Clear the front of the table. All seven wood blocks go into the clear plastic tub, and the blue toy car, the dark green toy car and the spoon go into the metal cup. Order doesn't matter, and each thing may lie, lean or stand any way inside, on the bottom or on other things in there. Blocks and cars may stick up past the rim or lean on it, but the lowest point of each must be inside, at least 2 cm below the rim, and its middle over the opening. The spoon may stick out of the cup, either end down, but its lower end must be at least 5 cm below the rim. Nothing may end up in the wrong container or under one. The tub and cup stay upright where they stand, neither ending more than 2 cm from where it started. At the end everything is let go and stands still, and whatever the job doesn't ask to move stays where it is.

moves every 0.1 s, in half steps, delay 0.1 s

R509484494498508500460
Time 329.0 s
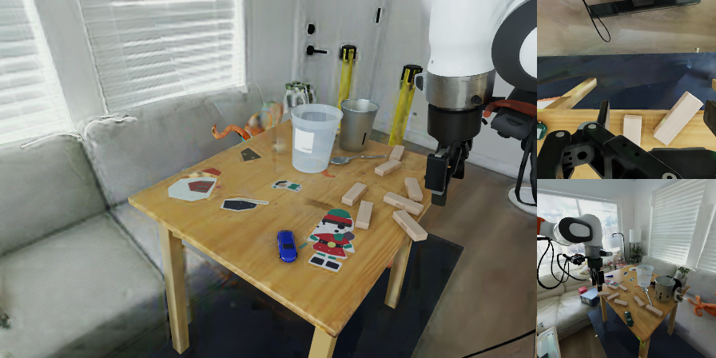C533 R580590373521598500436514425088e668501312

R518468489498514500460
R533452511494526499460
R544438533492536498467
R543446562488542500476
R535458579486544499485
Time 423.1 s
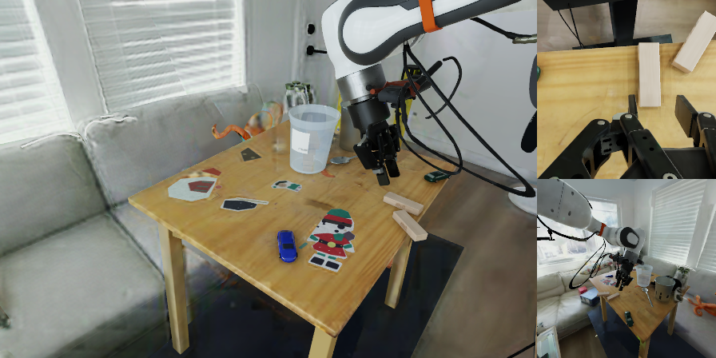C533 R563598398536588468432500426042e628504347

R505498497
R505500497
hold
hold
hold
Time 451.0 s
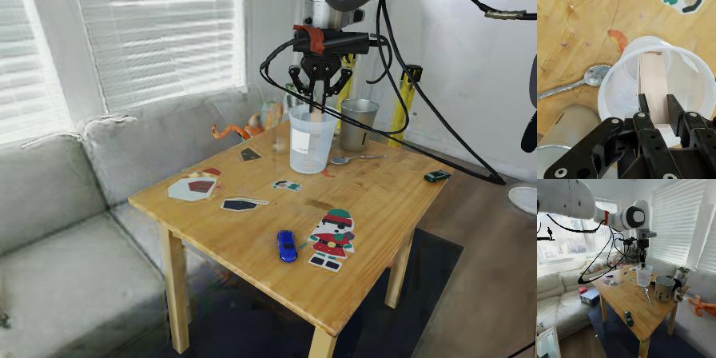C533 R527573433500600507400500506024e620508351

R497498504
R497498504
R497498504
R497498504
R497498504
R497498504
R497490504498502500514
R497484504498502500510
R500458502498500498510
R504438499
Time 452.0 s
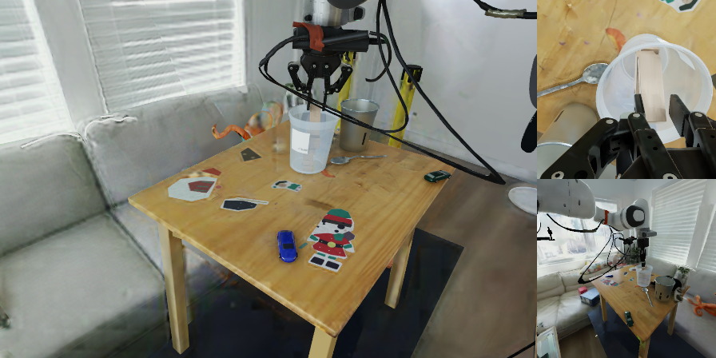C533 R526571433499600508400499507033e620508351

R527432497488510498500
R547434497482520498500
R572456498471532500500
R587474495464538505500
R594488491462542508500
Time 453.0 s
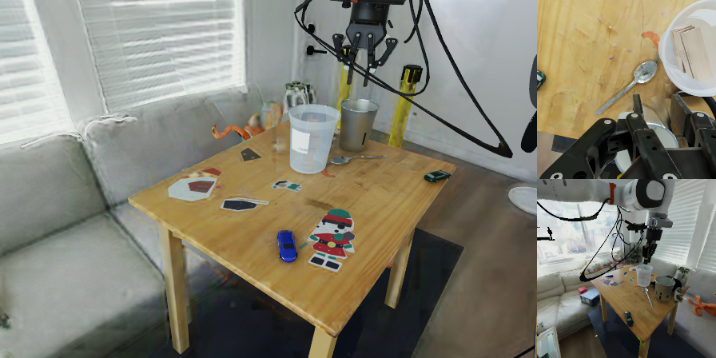C533 R551559438492598484410500544034e629506354

R598522471463544523500
R593532474465544523500
R578546479468544526500
R566558487470544529500
R548570495473546531500
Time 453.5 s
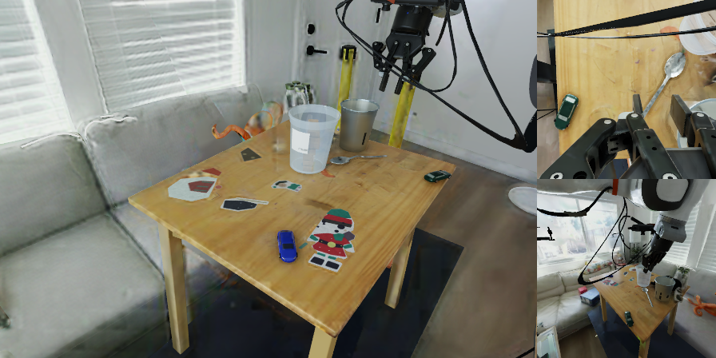C533 R569565438475592470426501567034e638503351

R537578499475546532500
R524584505479548532500
R517584506481548535500
R505580507483546533500
R499570506485540532500
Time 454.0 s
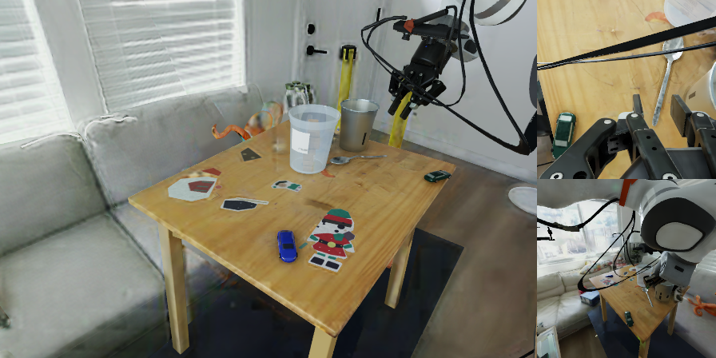C533 R577581442451581469448501585034e643502350

R495554505490532529500
R489542506493526525500
R486532507496522522500
R486526509498520520500
R488522510498516518500
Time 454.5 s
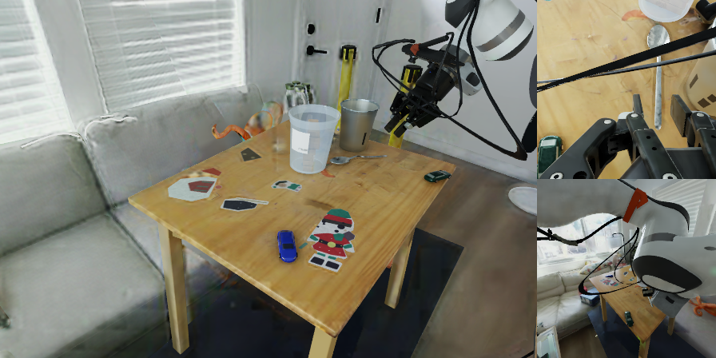C533 R576591444436572474465502594034e644502350

R493514507499512514500
R494514507500508510500
R494512509502506509500
R492514511502506509500
R490516510502504511500
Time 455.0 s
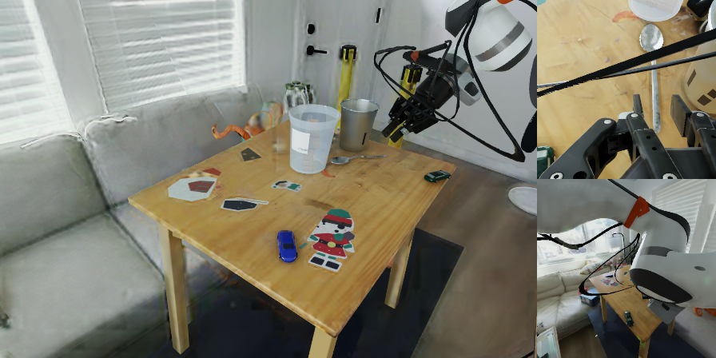C533 R575595445432570477470502595034e644502351

R490516510502504509500
R490512508502504509500
R493506507503504507500
R493502505503502507500
R493500505503502507500
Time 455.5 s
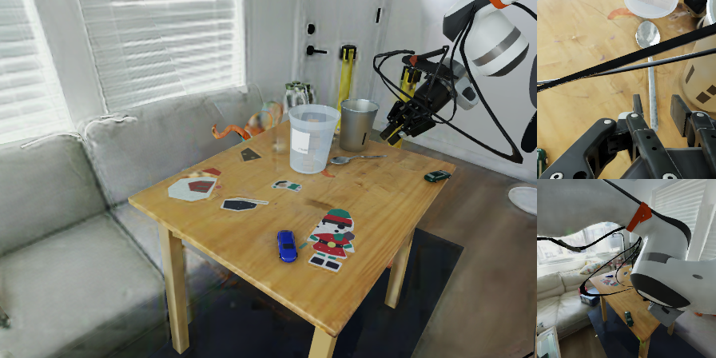C533 R574597445431569478471502596034e643502352

R493500503503502507500
R495500503501502506500
hold
hold
hold
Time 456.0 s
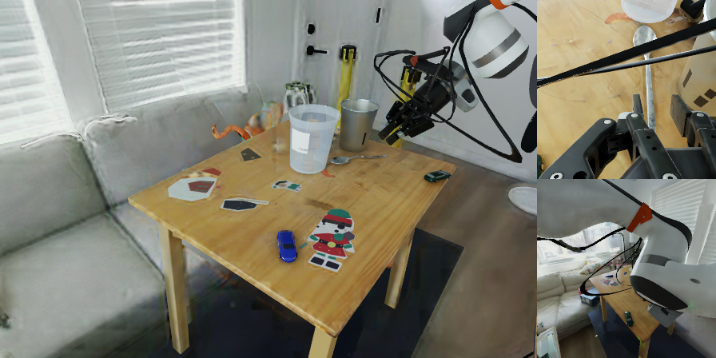C533 R573597446429567479472500596034e643502352

hold
hold
hold
hold
hold
R487510495500498500487
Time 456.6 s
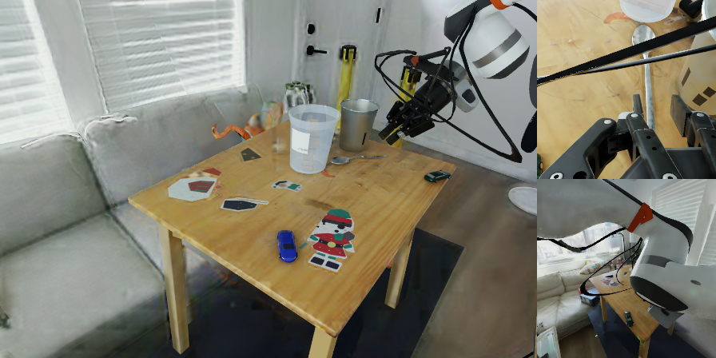C533 R574597446429567479472500596034e643502352

R475522493500498500487
R469532492500498500490
R467538491
R471536494
R475530495
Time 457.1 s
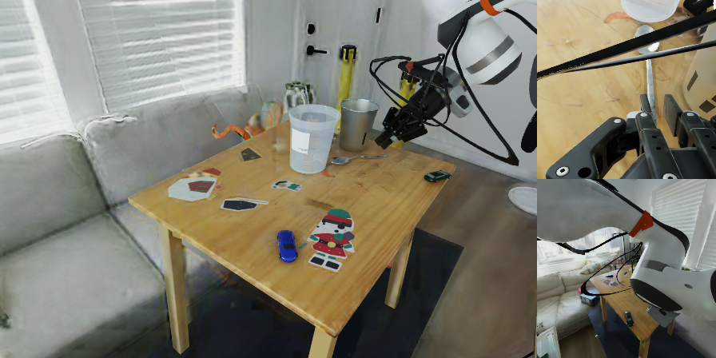C533 R570601445428566478471500596020e641503354

R482520496
R486516497
R488516498
R488518498
R489516496
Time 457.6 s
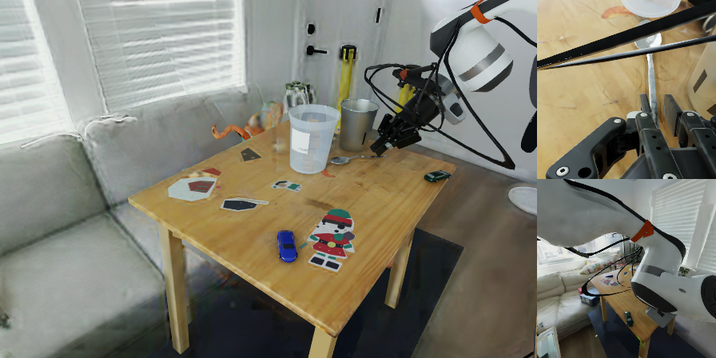C533 R568605445428566478471501596020e640504355

R491514496
R491512496
R492508498
R492506498
R492502498
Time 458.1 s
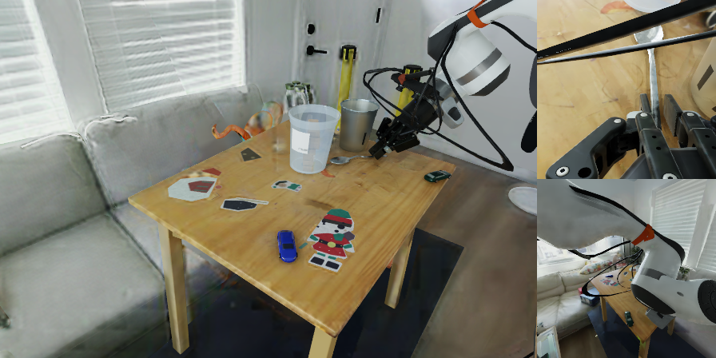C533 R568607445428566478471501596020e639504356

R492502498
R492500498
R493500496
R496500497
hold
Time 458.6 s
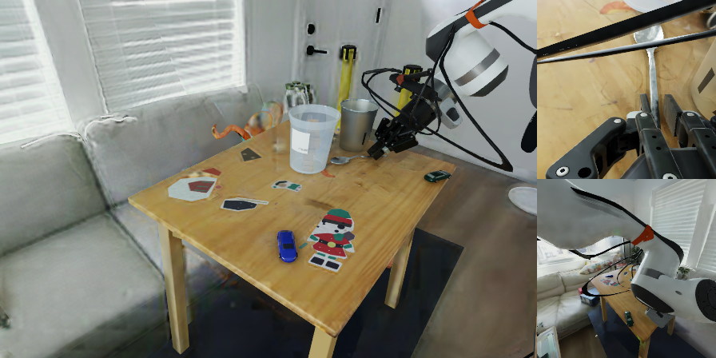C533 R567607444429567478471500596020e639505356

hold
hold
hold
R502498500500500500480
R502498500500500500480
R502498500500500500484
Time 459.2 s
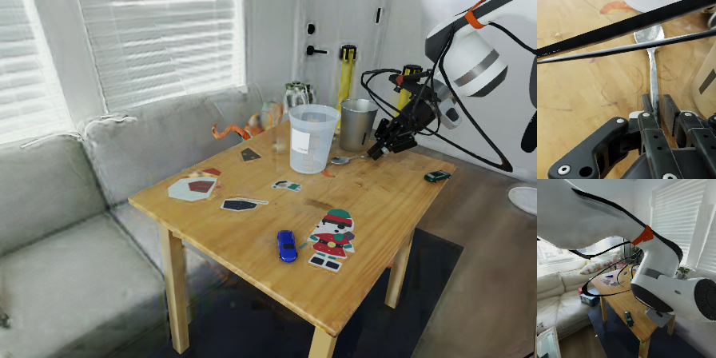C533 R567608444429567478471500596012e639504356

R502498500500500500493
R502498498500500500493
R500498498500500500493
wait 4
R507482487
R515466475
R521436468501494494493
R526410460503488486493
R522384472505480475493
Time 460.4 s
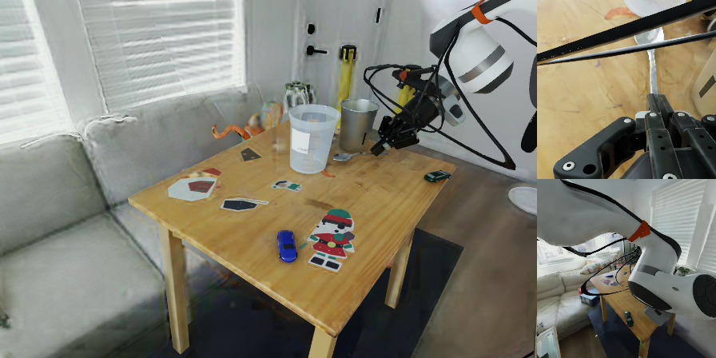C533 R567605443428567479471499596007e640503354

R516364483507476467493
R509364498510476459493
R502374509513476454493
R501394515516478452493
R500410520516480450493
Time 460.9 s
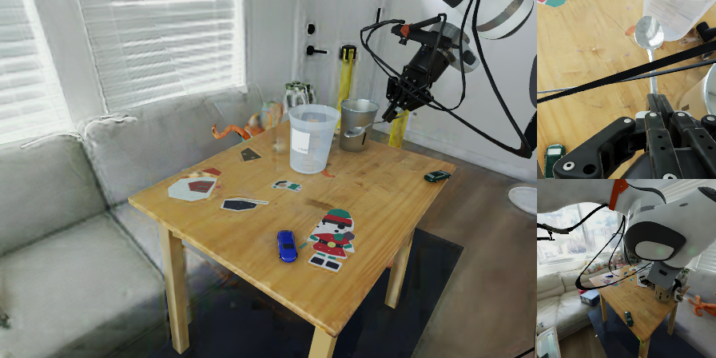C533 R570579441447582478457496590007e645500344

R503422525516482450493
R504426531519484449493
R500434539521486449493
R497440546521488449493
R494448552523488449493
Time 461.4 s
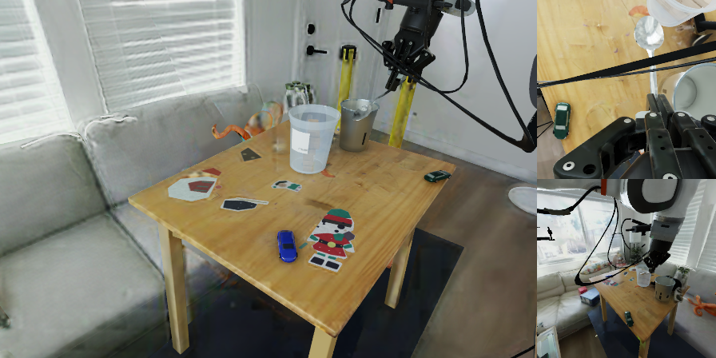C533 R570562443473595488446495584007e642500344

R492454558523490448493
R489460563525492448493
R488464567525492448493
R486472571526492450493
R486478569526494452493
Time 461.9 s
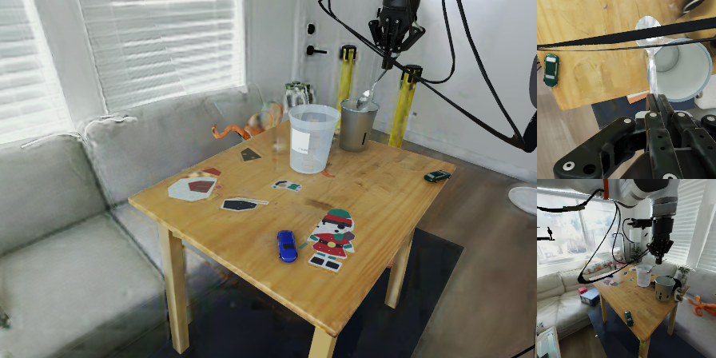C533 R568552451500600505437496578007e635503349

R489486555520498463493
R490490547516500471493
R496492542511502476493
R498492538511502478493
R500494531508502481493
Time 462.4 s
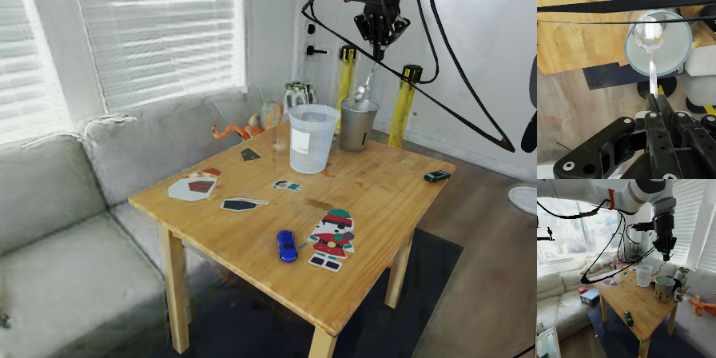C533 R565550459515597518434497575007e627507354

R499496526505504485493
R499498524501504486493
R499498524500504488493
R499500526500504488493
R501500527500504488493
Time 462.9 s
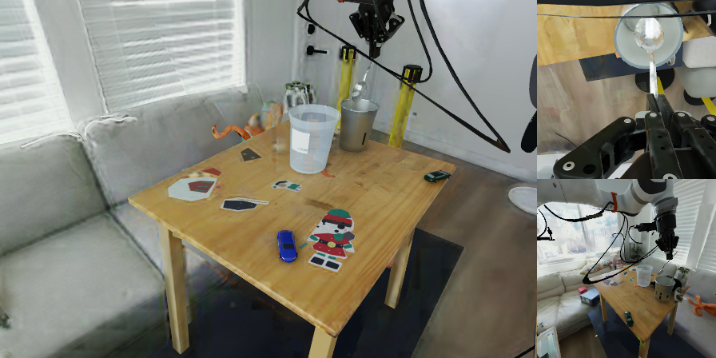C533 R563549462518596521433497575007e624509357

R505502524500504490493
R508502520500502490493
R511502515498502489493
R512502511498502489493
R510502510498502489493
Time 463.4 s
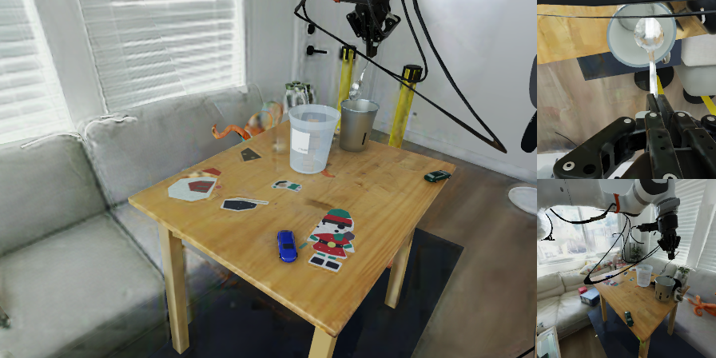C533 R562549464519596521434497575007e622511359

R510502510498502489493
R508502510500500492493
R502500509501500494493
R499496504
R498494498
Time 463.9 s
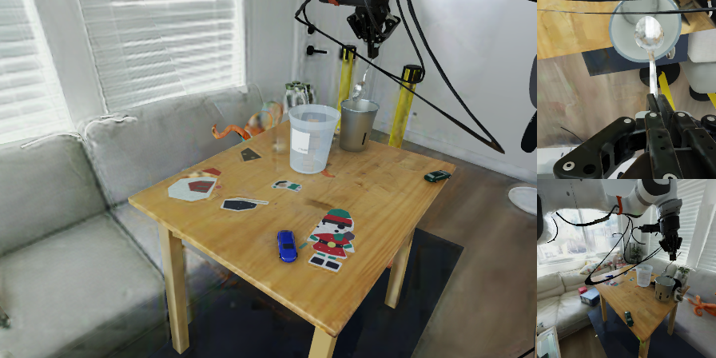C533 R564550466523595520435500576007e620513361

R499494496
R501496496
hold
R504502499
R504502499
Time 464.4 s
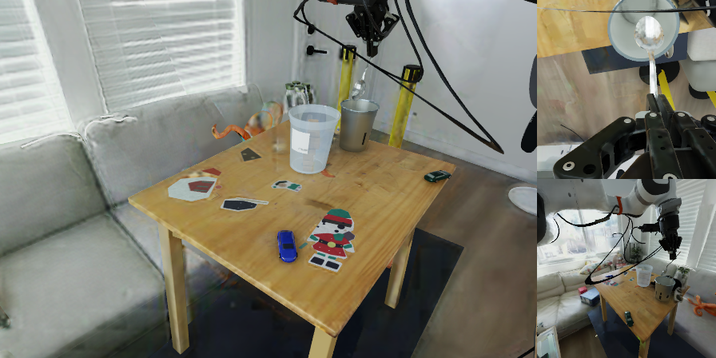C533 R563549466523595520435500576007e619513361

R502502498
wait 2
R503524496
R503546496
R502572498
R500588500
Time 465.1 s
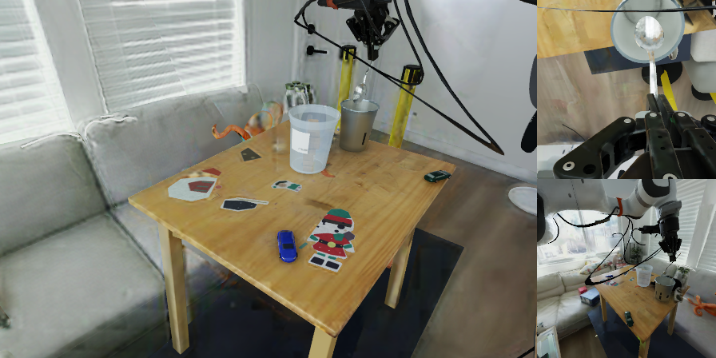C533 R564552466524595519434502575007e619513361

R500588498
R501588494
R502580492505502505493
R502570492505502505493
R502558492505502505493
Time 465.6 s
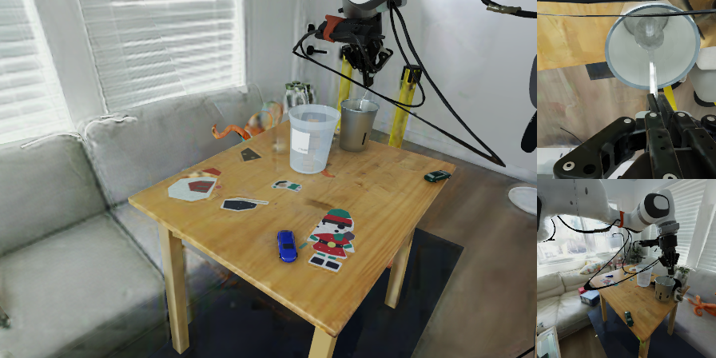C533 R564569467525595518433503575007e621512360

R500546492505504505493
R499534494505504505493
R497526495505504505493
R497522495507504506493
R496518497507504506493
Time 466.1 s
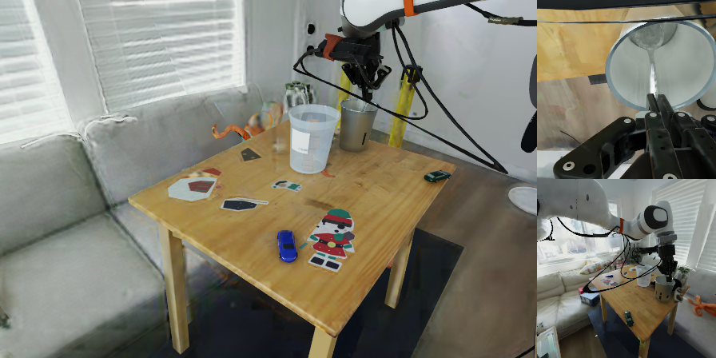C533 R565578466525595518433504575007e622511359

R496512497507504506493
R495512497505502505493
R494512499505502505493
R494514499505502505493
R494510499505504505493
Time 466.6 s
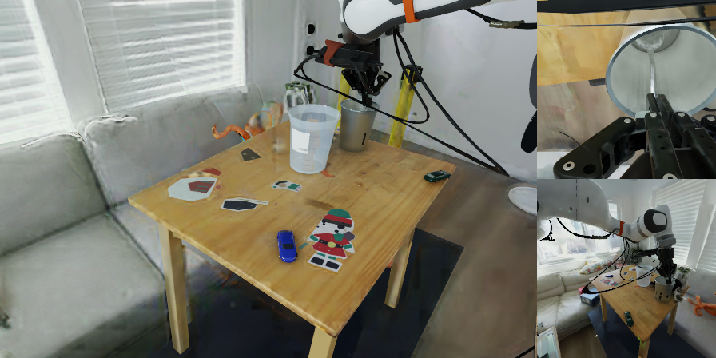C533 R565581466525595518433503575007e622511359

R494504499505504505493
R494500501507504506493
R492498500507504506493
R492498500507504506493
R494498501505504505493
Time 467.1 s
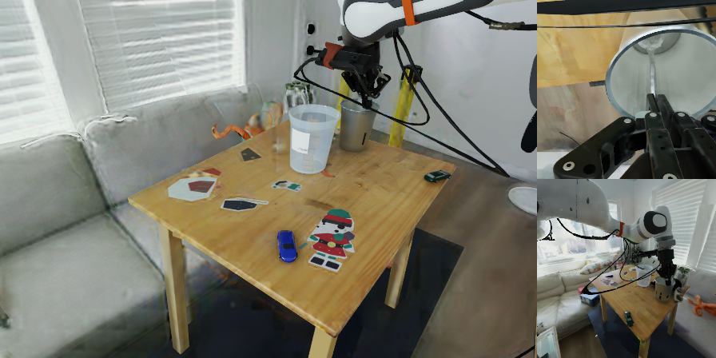C533 R565582466525595518434503575007e622510358

R496498499505502503493
hold
hold
hold
hold
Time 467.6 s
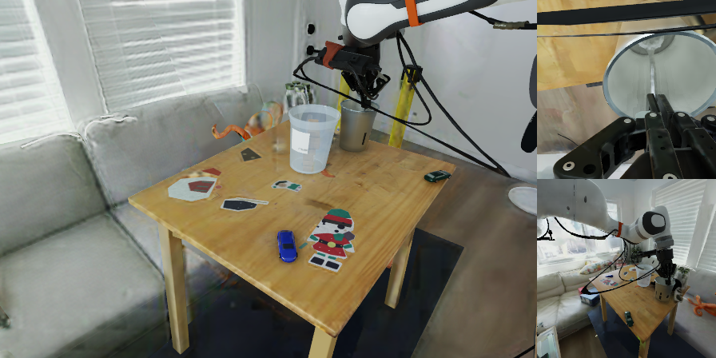C533 R564582465523595520434500576007e623510357

hold
hold
hold
R498494502498500500514
R498486502498500500512
R498458500498500500512
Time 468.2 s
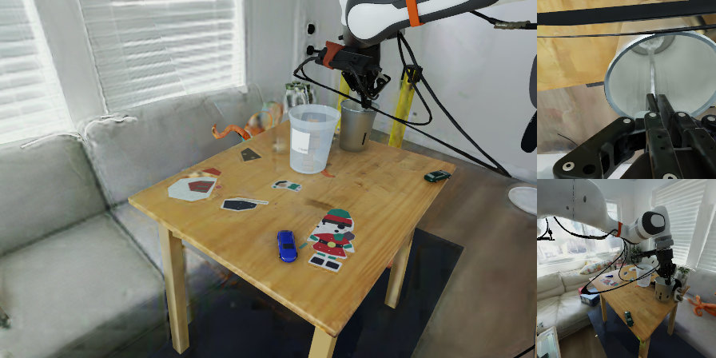C533 R564581465523595521434500576012e623509357

R496432497
R485424472493494505500
R474426448486490509500
R468442434482486511500
R459464418477484514500
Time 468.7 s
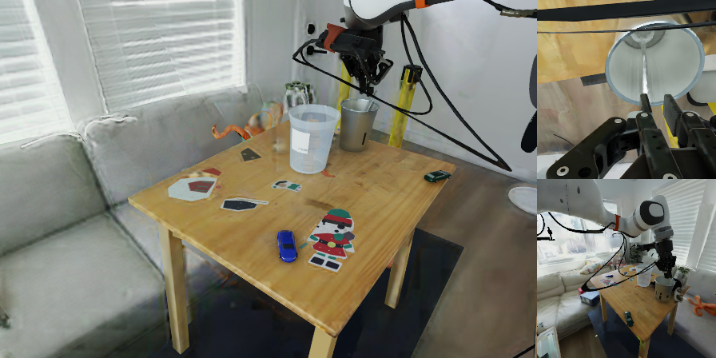C533 R562571463520596522433497574020e625508355

R455482411474482515500
R452496403472480517500
R465502419475482513500
R468504416475482513500
R467504410475482513500
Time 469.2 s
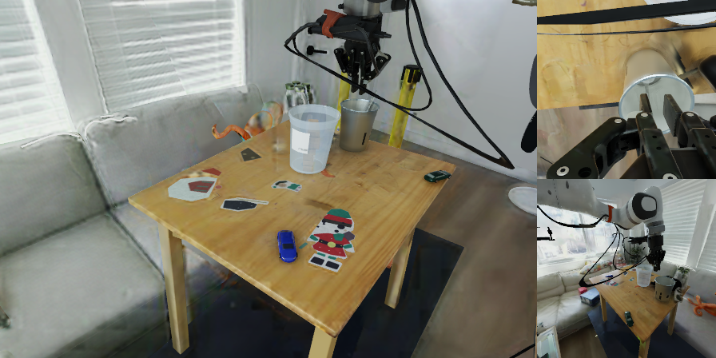C533 R553568450509599514427497568020e627506351

R461502400472480515500
R470500416477482512500
R469498414475482513500
R467498410473480513500
R461498400471478514500
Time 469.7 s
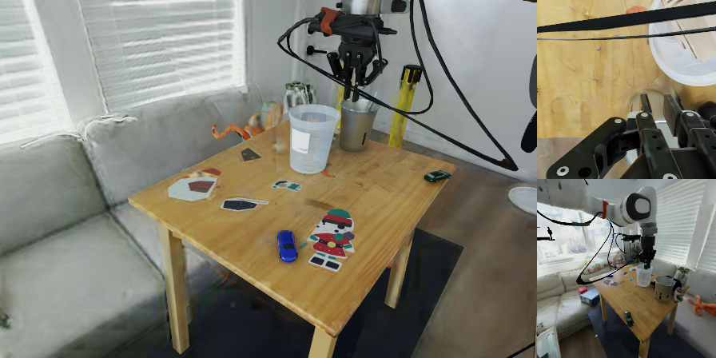C533 R546568437500600504421498562020e630504348

R470498418475482511500
R468500416475482511500
R465502413473480513500
R460502404471478514500
R469500420475482511500
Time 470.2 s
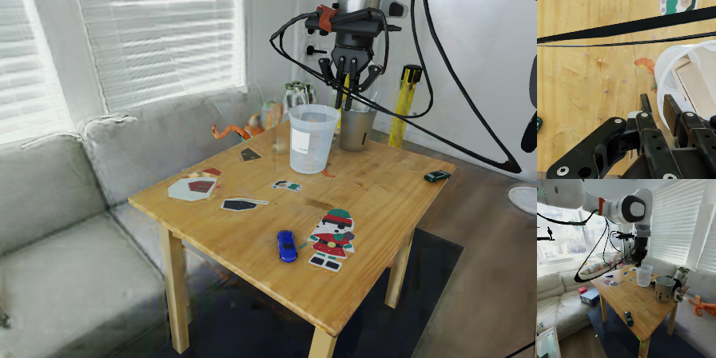C533 R539569423493599491416499554020e631503346

R469504420475482511500
R467508414473480513500
R460512404469478514500
R469508422475482511500
R469512422474482509500
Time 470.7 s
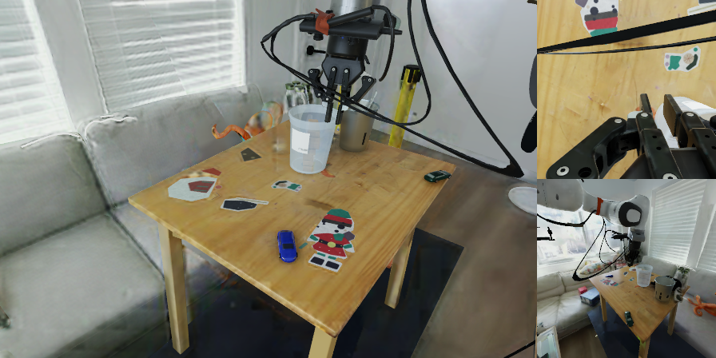C533 R532571410488597478411499546020e630503345

R465518419473480511500
R459524412469478512500
R465520430474482509500
R465526432474482509500
R461532431471480510500
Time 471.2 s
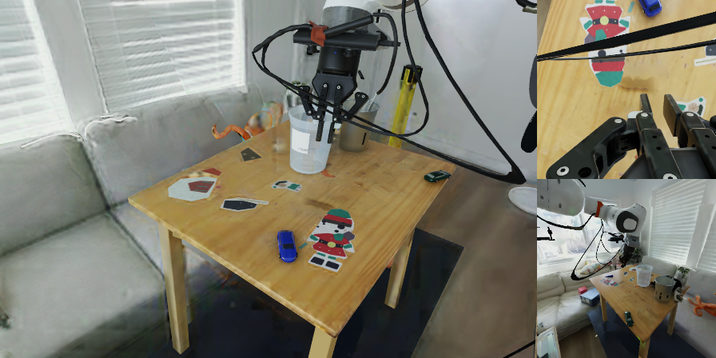C533 R526576397486593466407500538020e629503344

R456540424467478512500
R463532439474482509500
R463536439472482509500
R461540439470482508500
R458542434467480510500
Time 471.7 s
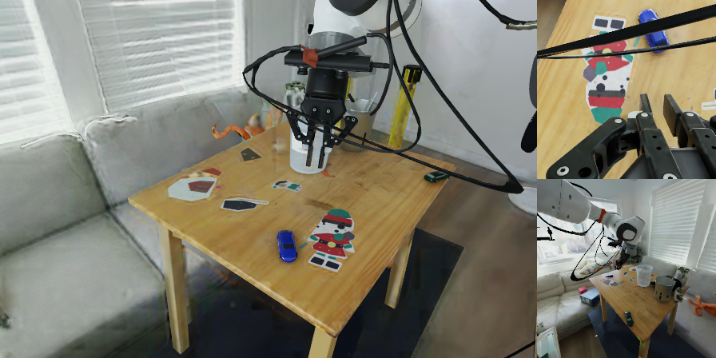C533 R521584385486587453404501529020e626505346

R464536446472482509500
R467532452474484507500
R470524459476486507500
R471516461478488508500
R474512466480488508500
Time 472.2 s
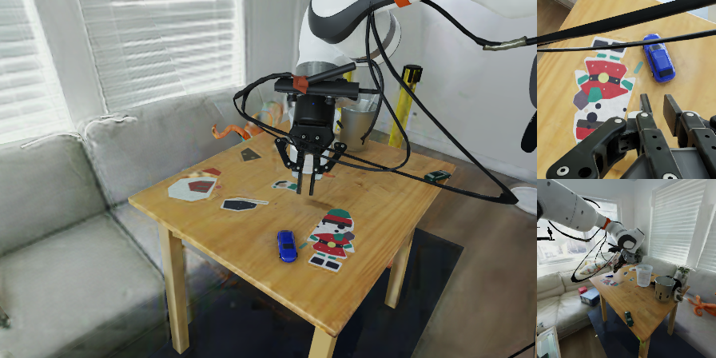C533 R517593376489581442402502521020e621508349

R475508472480490506500
R480500480484492507500
R481496484487492505500
R481494484487494505500
R479496483487494505500
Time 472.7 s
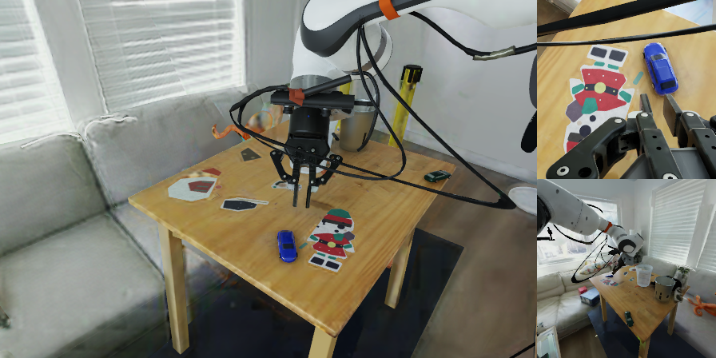C533 R515596373490578438402502518020e618509351

R477498481487494505500
R477500481489494506500
R478498485489496506500
R480494490489496506500
R481490494491498506500
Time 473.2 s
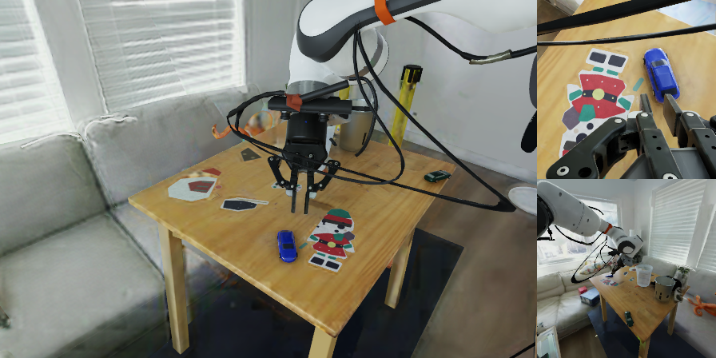C533 R514598370491577437401502517020e617510351

R482488496491498506500
R482488496491498506500
R482488496491498506500
R486490499493498505500
R491494502493496503500
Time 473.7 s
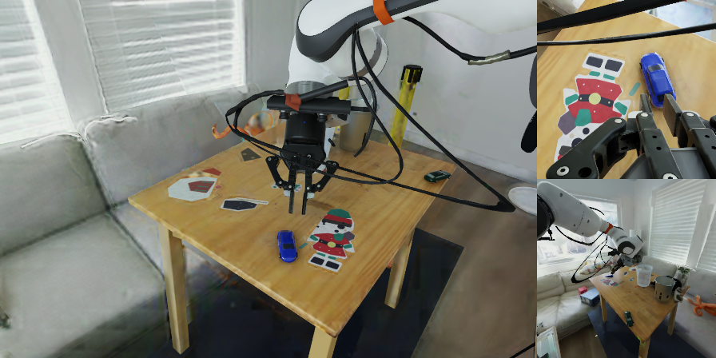C533 R513598369490576435401501517020e617510351

R495496503
R499498504
hold
hold
hold
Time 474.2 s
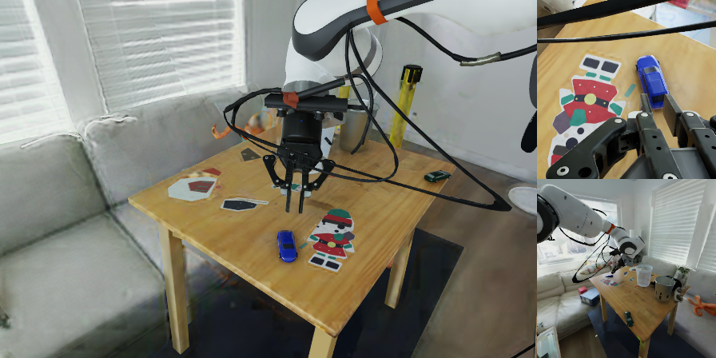C533 R512597370490574433401500515020e615511353

hold
hold
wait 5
R497508487502490500530
R491518476502480500530
R486530471502470498527
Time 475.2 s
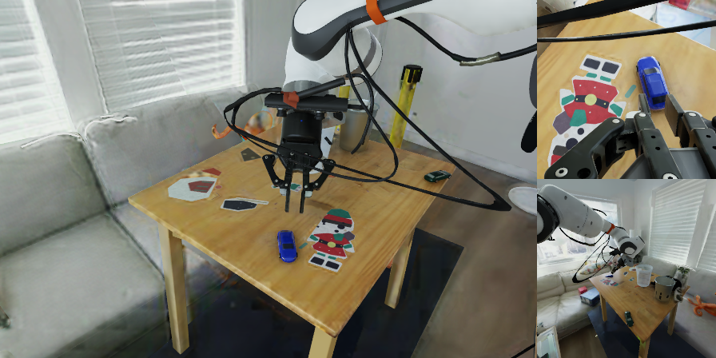C533 R512597369491573433401500513027e615512353

R483540474502468498518
R481544484505470497509
R483542492505474497500
R487536502505480497500
R491530504504486499500
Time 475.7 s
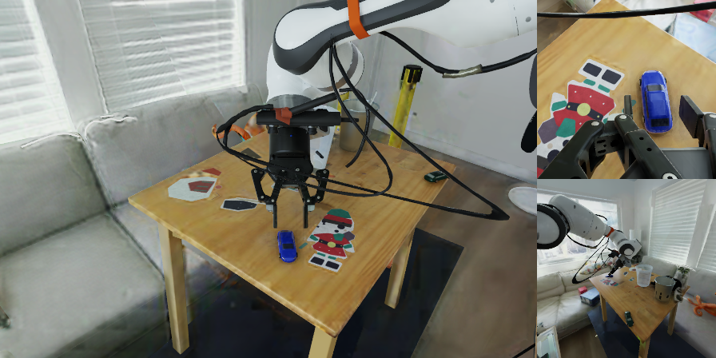C533 R510602363501573432400499498049e610515354

R493528507504492499500
R494526507504494499500
R496524507505494497500
R494524507507496497500
R494522507507496497500
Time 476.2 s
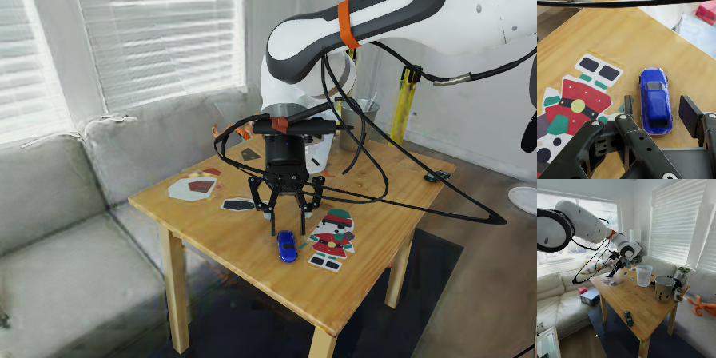C533 R509605362503572431400499494049e608517355

R496518507506496499500
R496516509506496499500
R496514509506496499500
R496514509506496499500
R496514509506498499500
R494512509506498499500
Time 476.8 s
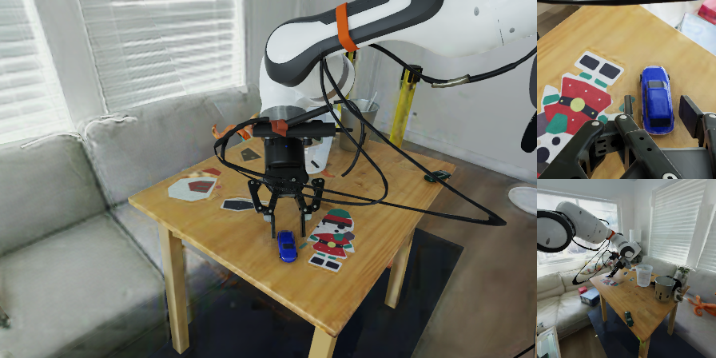C533 R509606362504573431400500493049e607518356

R493510507
R493506505
R493504503
R496502501
hold
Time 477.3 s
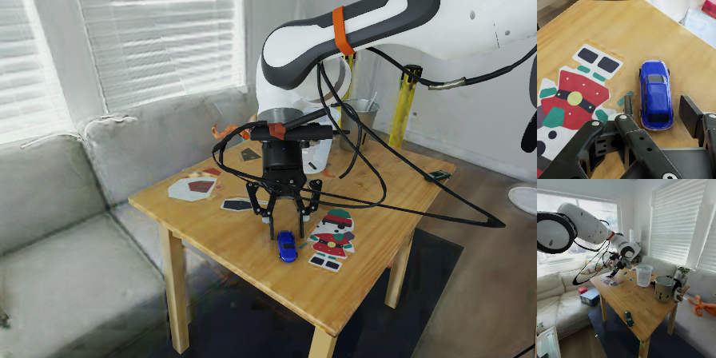C533 R509607363506574433400500492049e606519356

hold
hold
hold
hold
R502498500500502500460
R502498500500502500460
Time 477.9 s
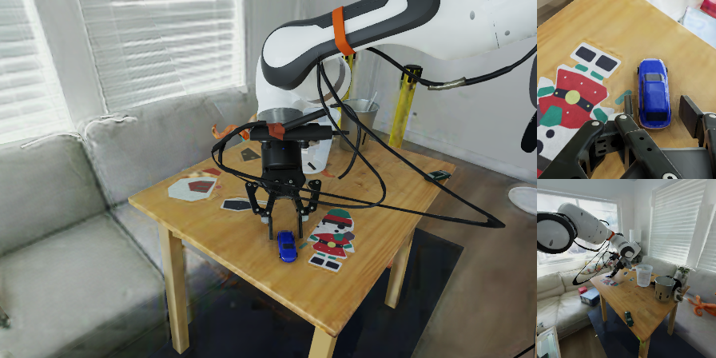C533 R508607363505574433400500492047e606519356

R502498498500500500460
R504498499500500498464
R504498499500500498469
R504498499500500500469
R504498499500500500469
